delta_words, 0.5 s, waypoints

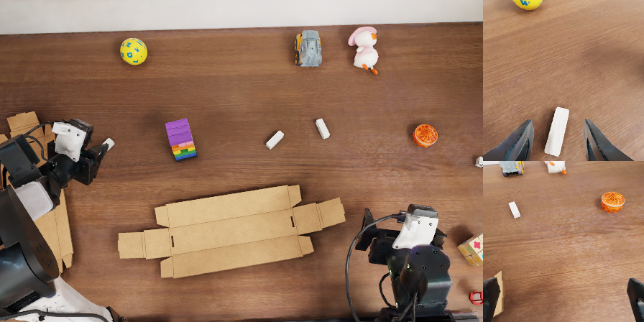R 291 779 190, 8 47 88, 99 4 -12, 100. L -321 841 370, 36 54 76, 90 1 -44, 41. Camera 896, 0 93 37, 100 0 0

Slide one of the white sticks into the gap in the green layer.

R right 0 L left 5 down 9 near 5 tipnear 2 cw 5 close 1
